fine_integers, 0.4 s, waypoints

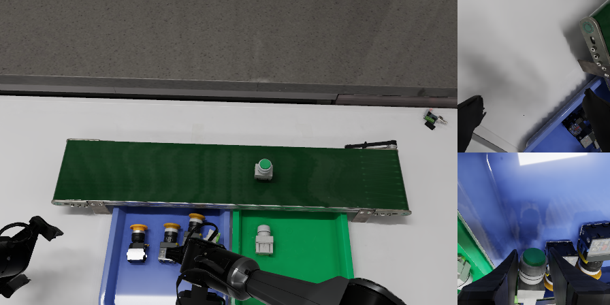R 231 23 42, 29 1 -96, 10 99 4, 29. L 216 334 93, 31 -19 -93, 75 -56 36, 99. Camera 17 -7 871, 48 -1 -88, 1 -100 2
23085,2282,4156,1570,28426,354,2864,21583,33408,9299,25098,12660,2835,9919

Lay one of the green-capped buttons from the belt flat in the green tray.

23115,2540,4731,1474,28346,565,0,21584,33408,9299,25096,12645,2846,9964
